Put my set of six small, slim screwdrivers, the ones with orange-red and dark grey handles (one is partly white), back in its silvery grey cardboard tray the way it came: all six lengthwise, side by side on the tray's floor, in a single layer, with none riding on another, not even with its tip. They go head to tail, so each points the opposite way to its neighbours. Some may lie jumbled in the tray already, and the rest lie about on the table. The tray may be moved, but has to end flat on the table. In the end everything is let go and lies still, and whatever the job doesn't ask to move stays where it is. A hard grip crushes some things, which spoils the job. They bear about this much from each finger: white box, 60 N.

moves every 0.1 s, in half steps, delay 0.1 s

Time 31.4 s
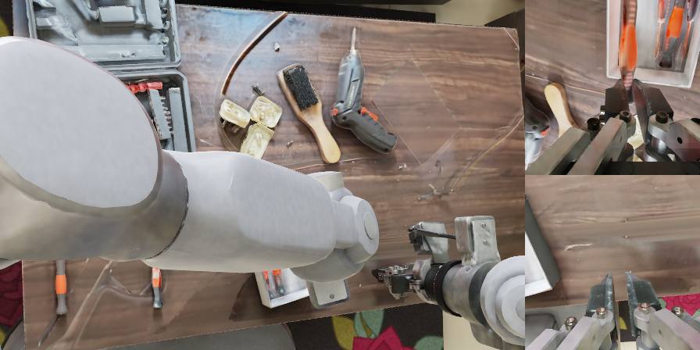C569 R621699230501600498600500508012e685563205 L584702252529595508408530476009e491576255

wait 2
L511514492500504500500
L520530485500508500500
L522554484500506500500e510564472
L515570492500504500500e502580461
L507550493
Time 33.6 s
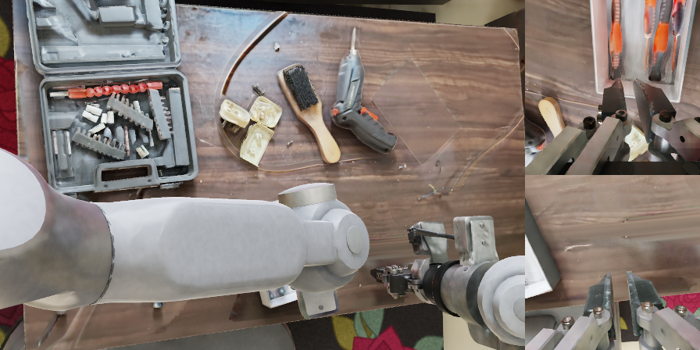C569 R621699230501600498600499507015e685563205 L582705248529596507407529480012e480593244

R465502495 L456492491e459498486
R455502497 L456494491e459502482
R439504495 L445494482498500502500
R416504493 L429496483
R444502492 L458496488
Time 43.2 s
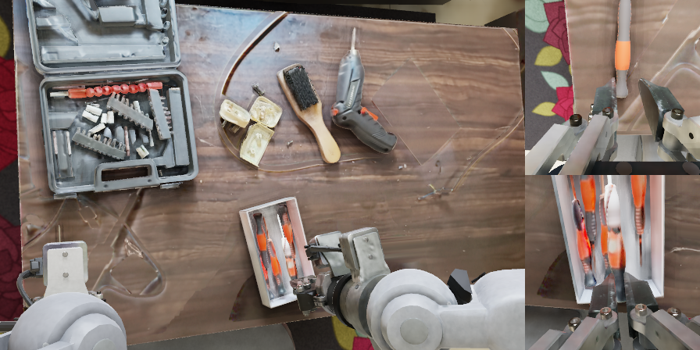C569 R591709226500600498596501527010e664580229 L507714220501600500600499505021e430589204

R508538501e495522491 L499528496
R502534498e493522491 L499520496
R500526498 L497512496
R502520502 L497506496500500500486
R505518503 L499504496500502500486
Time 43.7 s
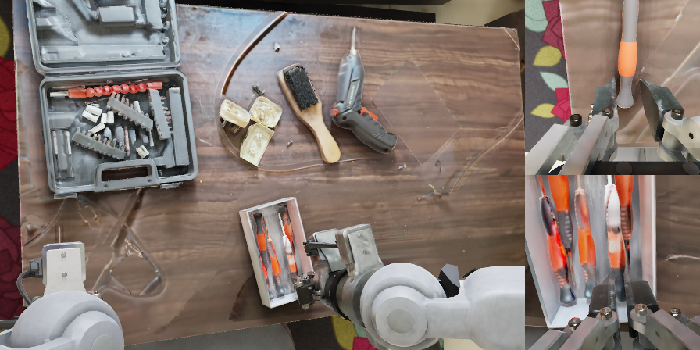C569 R594716226501600498596500527010e664583228 L507718220501600500600499505020e432592205

R504510501500500500504 L499502496498502500490
R500504500
R500492498 L500472498e490494489
R500484498 L500442498e481482483
R500468500 L506418499498500490500
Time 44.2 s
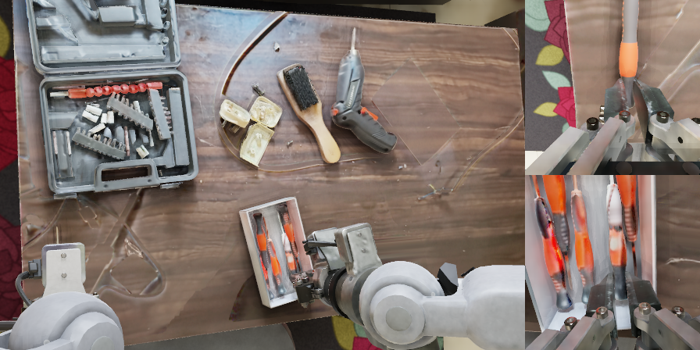C569 R594717227501600498596500527013e664583227 L506715219500600499600500504010e430590203

R500456502 L512410498497500482500
R509442503500500500540 L507424507498500472500
R517434503502500500540 L511442506496500464500
R533448505502502502540e545462465 L494470503505544481500
R543466503500502502540e546464456 L497490505519588493500
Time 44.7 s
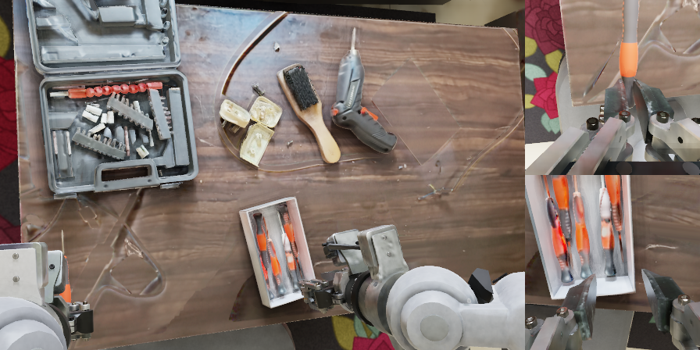C569 R597705227501600498596500527047e670576225 L507698219520598497598480498010e420576196

R557480503500502500536 L505496495519602495500
R555486502500500500524 L501500494520602497500
R557488503500500498510 L499498496520600499500
R557490501 L499500494520600499500
R543492503 L499498494520602499500
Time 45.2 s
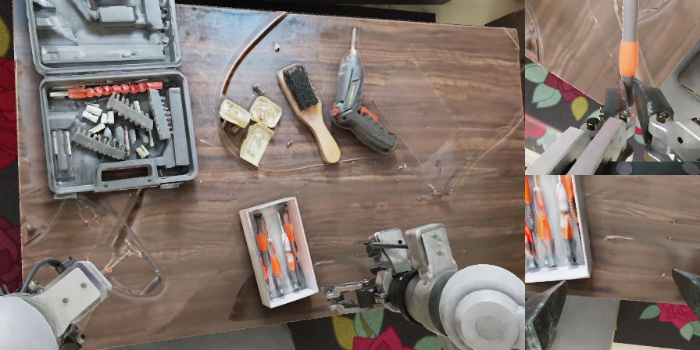C569 R610700227501600498596500527088e679567216 L507698219521598497555486418010e420571202

R533494501 L497500494520602499500
R522496501 L527500506512572502500e535482584
R522496499 L553502514507542505500e555506595
R514498500 L541500516505520503500
R506500499 L535502515505514503500
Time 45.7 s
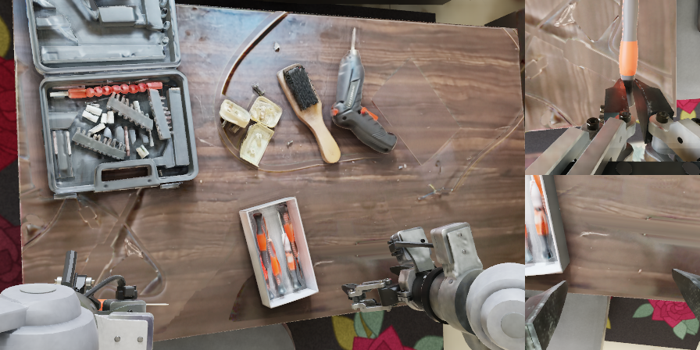C569 R616699227501600498596500527088e683563211 L512698219519598496494497400010e427568218

L549504519505518503500
L572502523504522501500e584496600
L542502520505514503500e569482582
L538502522507518505500
L550504521507524505500
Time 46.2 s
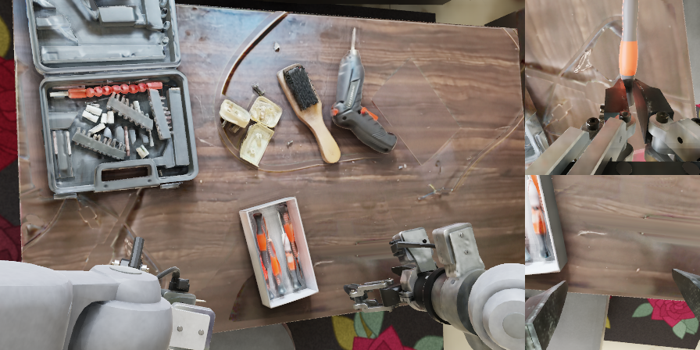C569 R617699227501600498596500527088e683563210 L525698224516599497479501402010e443568237

L554502522506522501500
L540504520507524503500
L541504518509530505500e594470560
L550502521510532502500e607464562
L544502524510534502500
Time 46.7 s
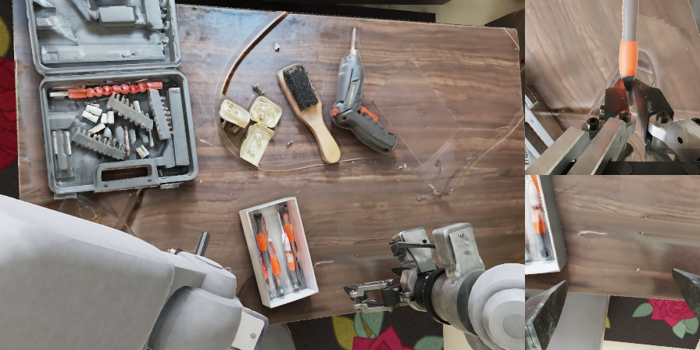C569 R617699227501600498596500527088e683563210 L539699227515599499456506410010e463566250

L542504524510534502500
L548502523510534500500
L546502521510532500500
L546504521510532500500
L548504521510532500500
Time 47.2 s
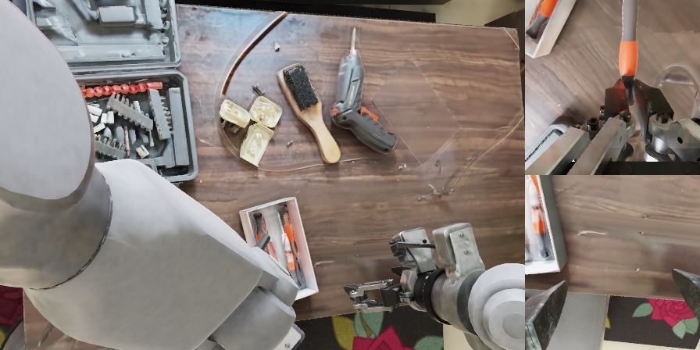C569 R617699227501600498596500527088e683563211 L551700232515599503431512428010e483561258

L544502524510530500500
Re497492509 L525500518506518499500e506510499
Re497492509 L519502515504516499500e489520496
L524504510504514499500
L535500507504516497500
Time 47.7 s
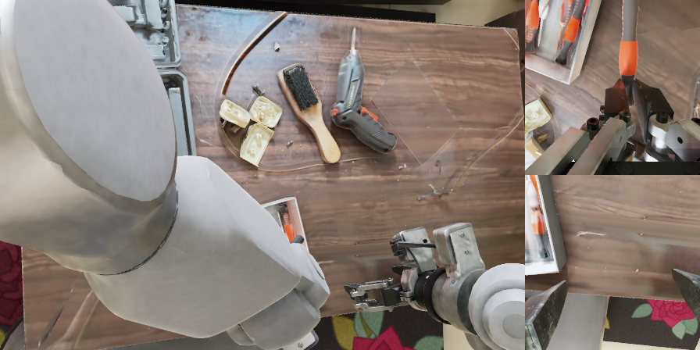C569 R617699227501600498596499527088e683562211 L559700236516599506418516446010e491561259

L523500507504514497500e495518497
L514500512506516499500e481520495
L513500506504518497500
L519498503503520495500
L511500506506520497500e490512498
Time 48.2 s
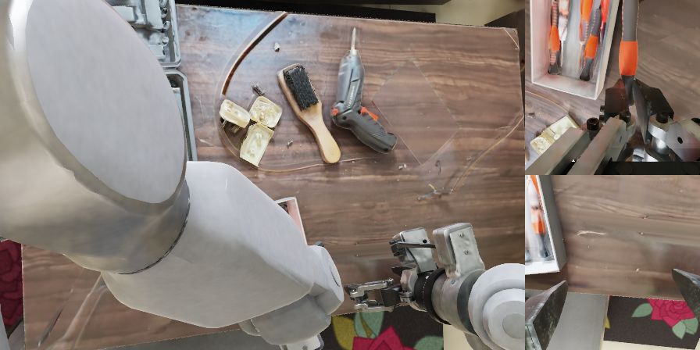C569 R617699227501600498596499527088e683562212 L565700237519598506411520459010e492563259

L509502509508522497500e481518495
L512502502504518497500
L508500501502510498500
L503500504e490508498
L497500505e487508496
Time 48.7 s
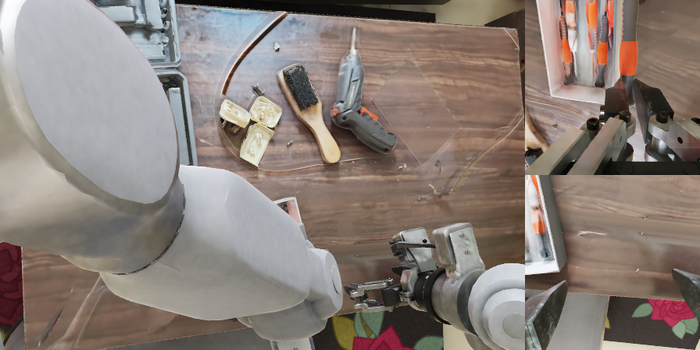C569 R617699227501600498596499527088e683562212 L568700239523597507406524475010e491565258

hold
hold
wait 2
L526510512
L548522525500502500500
L560532533500504500500e522556484
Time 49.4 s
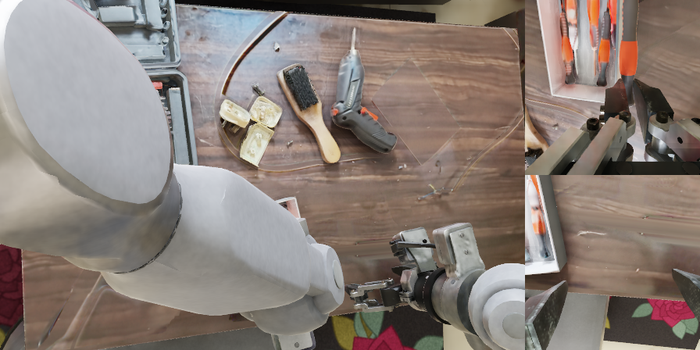C569 R617699227501600498596499527088e683562212 L570702240523597506406524476010e491567258

L554540536e513570478
L554544534500500500500
L538528524
L518534513e494558473
L507550505e491566467
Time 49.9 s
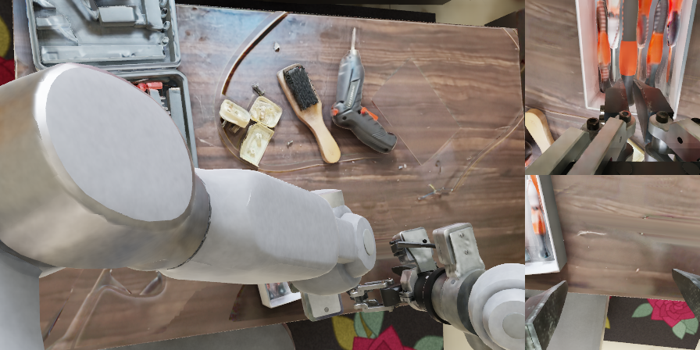C569 R617699227501600498596499527088e683562212 L583710247523597506405524479010e496581253

L502550498
L500534500
L503514506500498500504e487532480
L500506500e478534477
L497494496
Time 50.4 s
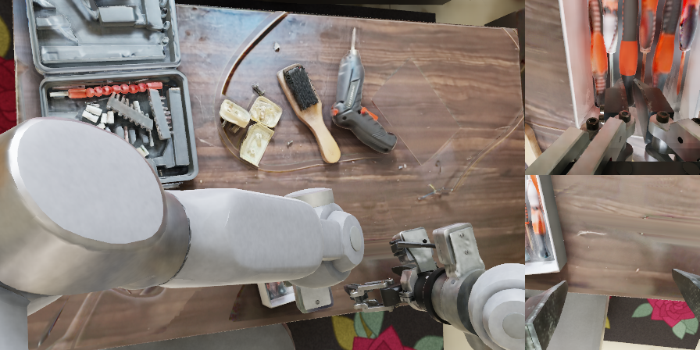C569 R617699227501600498596499527088e683562212 L583718247522597506405523478011e494591248

L496482499
L494466501
L494454503e463502494
L493440497502500500540e454504491
L495434483500500498540
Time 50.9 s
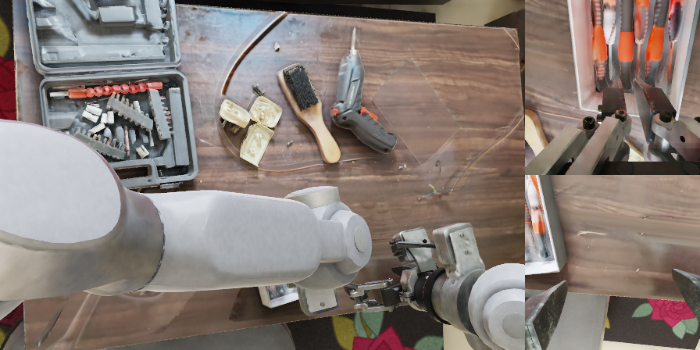C569 R617699227501600498596499527088e683562212 L581711248522597506405522478017e488591247

L494424458500500498540
L489416443500500498540
L487424427500502498534e460500490
L489434431500502498522e465512483
L497464452498500498509
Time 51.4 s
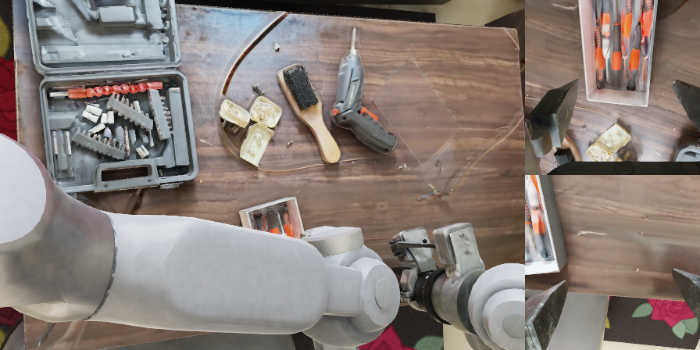C569 R617699227501600498596499527088e683562212 L578693236522597507405523478082e480589247

L503486481
hold
hold
hold
hold
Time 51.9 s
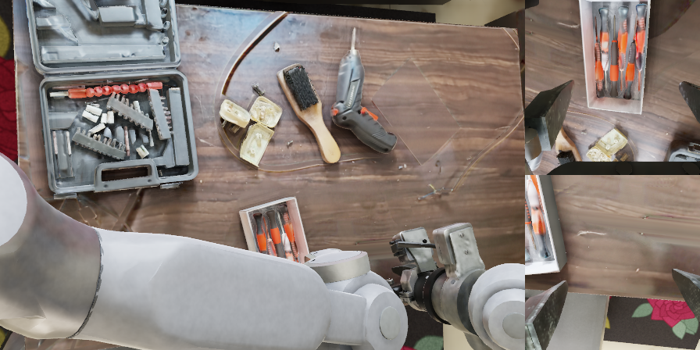C569 R617699227501600498596499527088e683562212 L578690232523597506405523478087e478590245

hold
hold
hold
hold
hold
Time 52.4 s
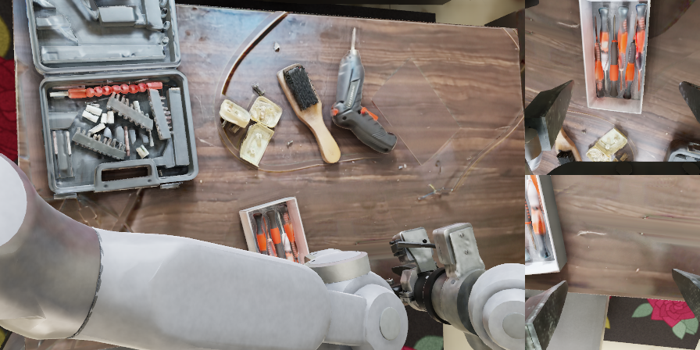C569 R617699227501600498596499527088e683562212 L578690232522597506405523478087e478590245

hold
hold
hold
hold
hold
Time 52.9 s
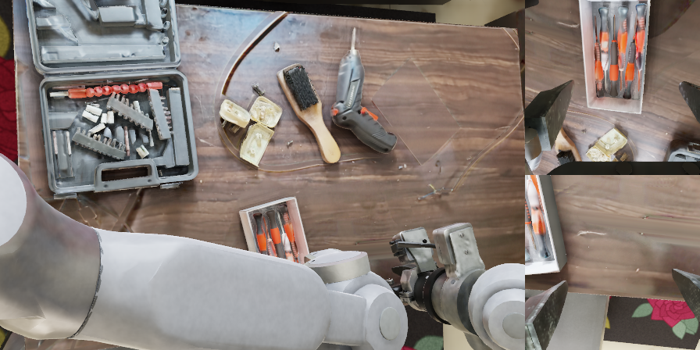C569 R617699227501600498596499527088e683562212 L578690232522597506405523478087e478590245

done
